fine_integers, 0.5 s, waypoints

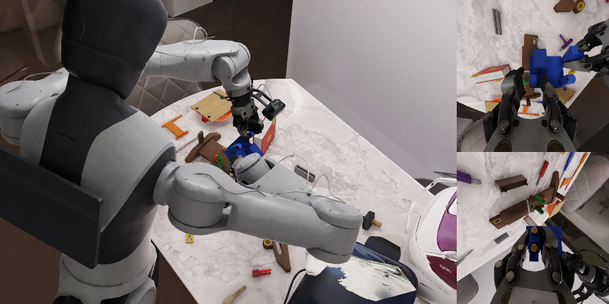R 374 -128 155, 51 52 -68, 10 76 65, 20. L 470 -117 208, -8 -33 -94, -100 8 5, 29. Camera -613 -669 1398, 60 35 -72, 50 -87 0
37391,-12823,15526,3732,24922,8820,1952,46994,-11725,20810,19397,-20801,2760,2912

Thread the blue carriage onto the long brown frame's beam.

36791,-16789,12149,4618,25377,5291,0,47628,-10225,24136,19237,-19014,3142,2982
